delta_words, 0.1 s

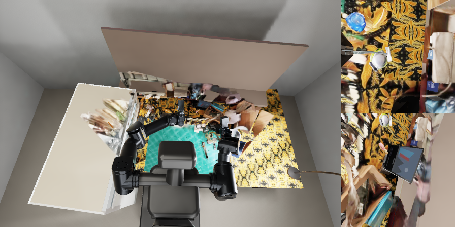R 357 1248 497, -22 58 78, 97 2 25, 107. L 85 1294 565, 1 87 49, 100 1 -4, 2. Camera 1405, 1 91 41, 100 -1 0

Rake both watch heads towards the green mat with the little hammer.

L right 7 up 2 near 34 tipnear 2 tipright 1 close 2
